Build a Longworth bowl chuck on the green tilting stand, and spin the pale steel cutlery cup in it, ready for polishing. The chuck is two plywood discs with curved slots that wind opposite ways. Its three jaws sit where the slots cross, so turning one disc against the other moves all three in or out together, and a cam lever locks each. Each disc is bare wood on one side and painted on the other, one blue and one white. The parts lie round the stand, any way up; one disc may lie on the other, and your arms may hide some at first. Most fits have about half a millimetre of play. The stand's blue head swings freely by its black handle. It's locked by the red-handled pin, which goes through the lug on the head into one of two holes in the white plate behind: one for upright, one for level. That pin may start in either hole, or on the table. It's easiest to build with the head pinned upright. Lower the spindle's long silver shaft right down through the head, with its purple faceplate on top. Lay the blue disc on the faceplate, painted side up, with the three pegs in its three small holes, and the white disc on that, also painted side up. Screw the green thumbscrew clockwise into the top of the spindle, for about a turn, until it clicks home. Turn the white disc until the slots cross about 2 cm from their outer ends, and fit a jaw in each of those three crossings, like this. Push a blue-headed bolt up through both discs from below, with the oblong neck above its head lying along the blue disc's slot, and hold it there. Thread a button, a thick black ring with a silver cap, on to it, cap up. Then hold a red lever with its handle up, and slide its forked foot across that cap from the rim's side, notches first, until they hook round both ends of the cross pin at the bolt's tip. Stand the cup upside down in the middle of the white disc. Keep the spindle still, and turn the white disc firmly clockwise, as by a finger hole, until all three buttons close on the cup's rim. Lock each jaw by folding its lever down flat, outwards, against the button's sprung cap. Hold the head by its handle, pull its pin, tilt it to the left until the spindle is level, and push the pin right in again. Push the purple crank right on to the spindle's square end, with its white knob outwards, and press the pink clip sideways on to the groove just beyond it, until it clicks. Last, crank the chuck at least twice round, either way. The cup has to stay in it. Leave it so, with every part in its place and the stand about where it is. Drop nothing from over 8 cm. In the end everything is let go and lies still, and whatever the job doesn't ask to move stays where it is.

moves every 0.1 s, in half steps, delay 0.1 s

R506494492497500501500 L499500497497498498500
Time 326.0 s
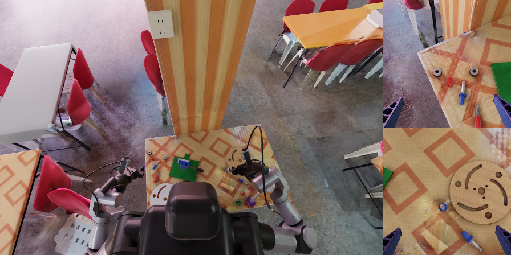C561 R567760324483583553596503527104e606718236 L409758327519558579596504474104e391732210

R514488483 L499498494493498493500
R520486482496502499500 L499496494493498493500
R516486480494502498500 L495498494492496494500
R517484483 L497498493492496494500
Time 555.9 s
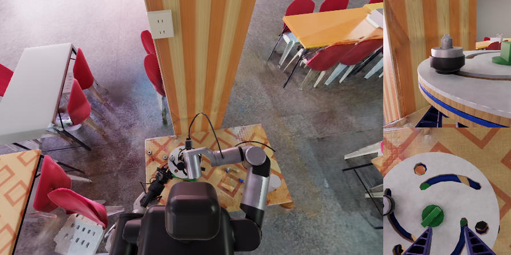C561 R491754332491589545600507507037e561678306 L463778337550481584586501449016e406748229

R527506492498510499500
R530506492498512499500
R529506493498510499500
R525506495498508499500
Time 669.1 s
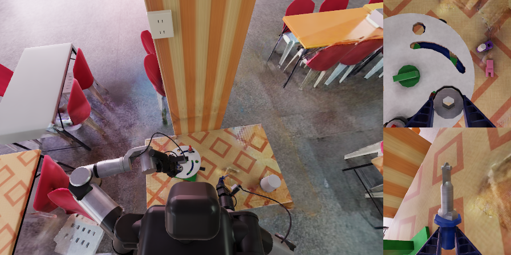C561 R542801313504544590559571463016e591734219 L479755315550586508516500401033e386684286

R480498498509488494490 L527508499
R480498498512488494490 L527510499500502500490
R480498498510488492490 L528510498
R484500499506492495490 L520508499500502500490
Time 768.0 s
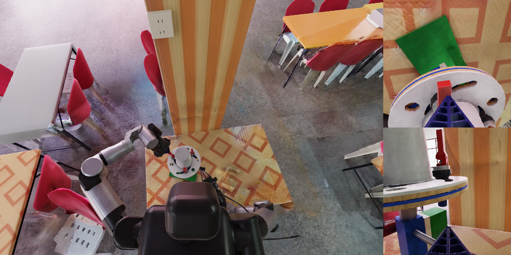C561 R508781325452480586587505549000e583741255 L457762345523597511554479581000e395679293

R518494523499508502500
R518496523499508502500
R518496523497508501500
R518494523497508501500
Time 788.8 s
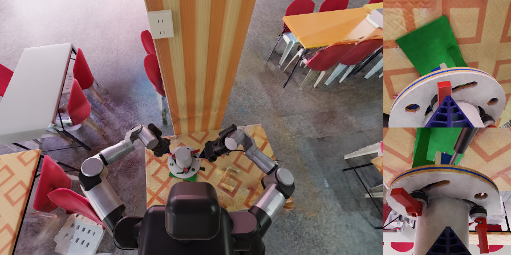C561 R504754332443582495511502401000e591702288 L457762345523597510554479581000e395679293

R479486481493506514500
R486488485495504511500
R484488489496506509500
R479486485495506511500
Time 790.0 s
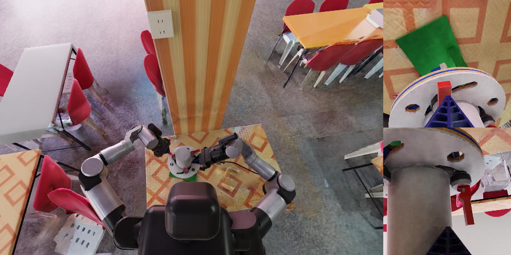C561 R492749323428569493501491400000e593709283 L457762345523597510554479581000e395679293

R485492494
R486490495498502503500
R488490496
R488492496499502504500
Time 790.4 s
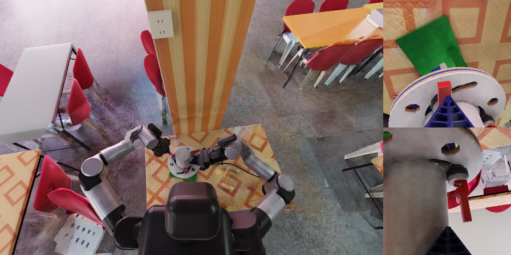C561 R490748322427567493500489401000e593710283 L457762345523597510554479581000e395679293

R488494496
R491494496498502503500
R492492497
R492494497
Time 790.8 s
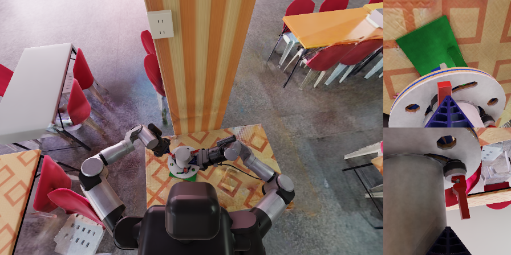C561 R488748321426566493499488401000e593710282 L457762345523597510554479581000e395679293

R491494496499502502500
R491494496
R492494497498500503500
R491494499
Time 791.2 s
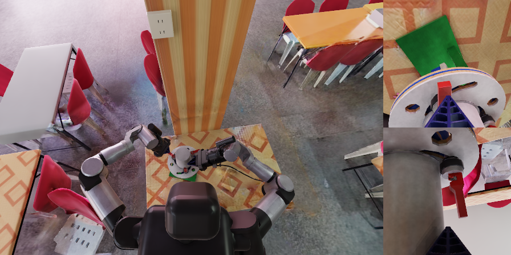C561 R487748320425566493498487401000e593711282 L457762345523597510554479581000e395679293

R491494499
R492494497501502503500
R492494497
R494494498499502502500
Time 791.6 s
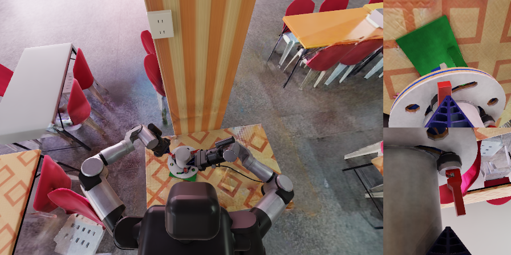C561 R486747319424564493498486401000e592711282 L457762345523597510554479581000e395679293

R497494501
R497496501
R499496502
R499496502
R499496502
R499496502
R499496502
R499496502
R499496502
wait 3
R492508497
R485518494
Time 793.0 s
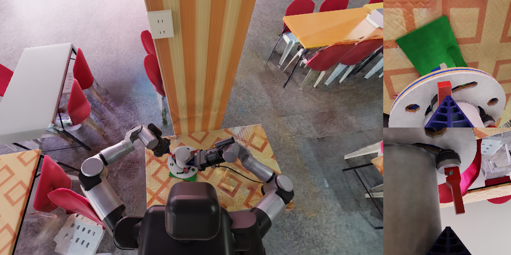C561 R485747320423564494497486401000e592712282 L457762345523597510554479581000e395679293

R490516493
R497520493
R501528498
R501526498
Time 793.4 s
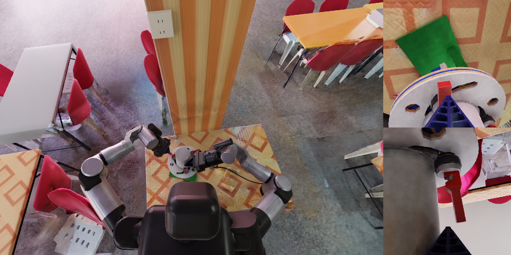C561 R483751319423564493497486401000e591713282 L457762345523597510554479581000e395679293

R501512488
R500504478
R502504472
R503506471
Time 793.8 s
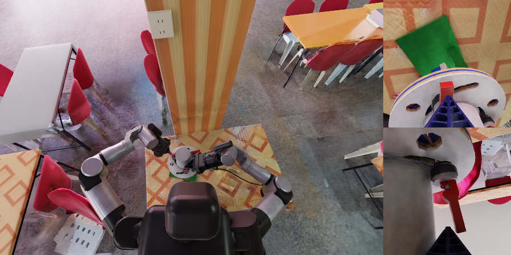C561 R483752316423564494497486401000e592714280 L457762345523597510554479581000e395679293

R502510470
R500512471
R502510480
R503512482
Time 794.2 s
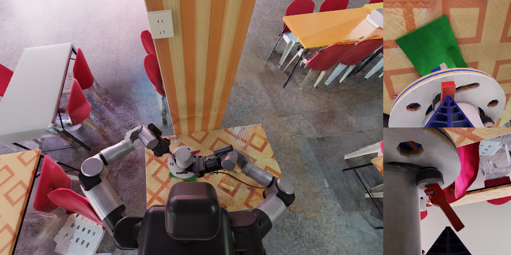C561 R483753312423564494497486401000e594714278 L457762345523597510554479581000e395679293

R503514482
R502516480
R503516482
R503516485
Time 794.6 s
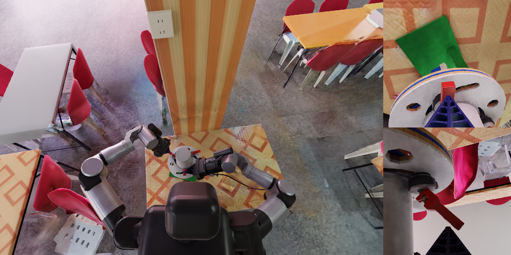C561 R483755309423564494497486401000e595715276 L457762345523597510554479581000e395679293

R502516487
R502516487
R502514490
R504514491
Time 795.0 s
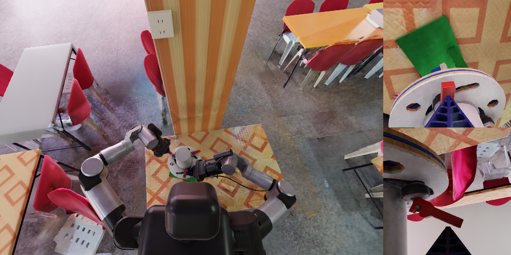C561 R483757308423564494497486401000e595716275 L457762345523597510554479581000e395679293

R503514492
R503512492
R502510494
R500510493
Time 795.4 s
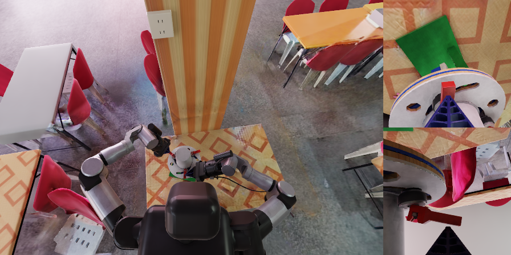C561 R484759307423564494497486401000e596717274 L457762345523597510554479581000e395679293

R502510494e500510490
R502510494e500510490
R501510496
R502512497
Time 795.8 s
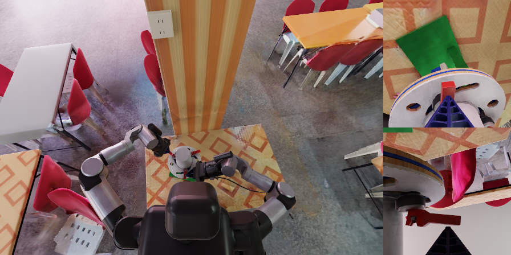C561 R483759306423564494497486401000e595718274 L457762345523597510554479581000e395679293

R502512497
R503514495
R502514494
R503516495
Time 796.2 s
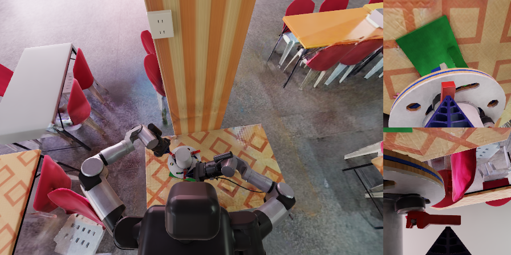C561 R483760306423563494497486401000e595718273 L457762345523597510554479581000e395679293

R503514495
R503512495
R503512495
R505512496
R505512496
R505512496
R503510495
R503510495
R505512496
R505512496 L500502500
R505514496 L500504500
R505516496 L500506500
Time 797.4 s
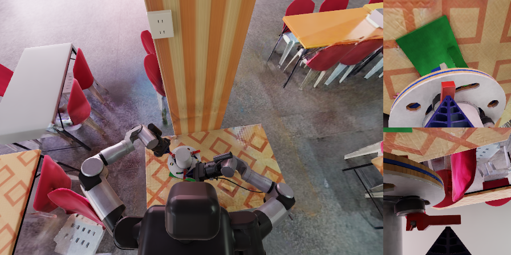C561 R483761306423563494497487401000e595719273 L457762345523597510554479581000e395679293

R505516496 L500508500
R506514495 L500508500
R506514495 L498506499
R506514495 L498504499
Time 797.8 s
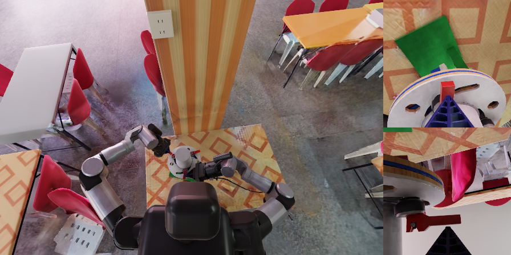C561 R483761306422563494497486401000e595719273 L457763345523597511554478581000e395679293

R506514495 L498504499
R506514495 L498504499
R506514495 L498504499
R506514495
R506514495
R506514495
R506514495
R506516495
R506518495
R505516496
R505516496
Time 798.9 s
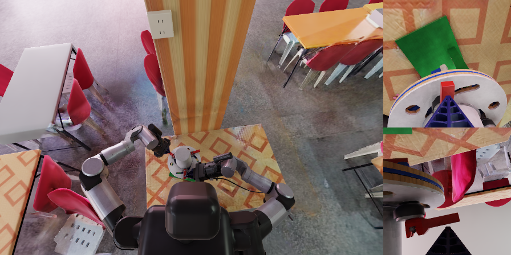C561 R483762306423563494497486401000e595719273 L457763345523597510554479581000e395679293

R505514496
R505512496
R505512496
R505512496
R505510496
R505510496
R505512496
R505512496
R511496495500500500500 L491482496503500499500
R517480493 L481462492506500499500
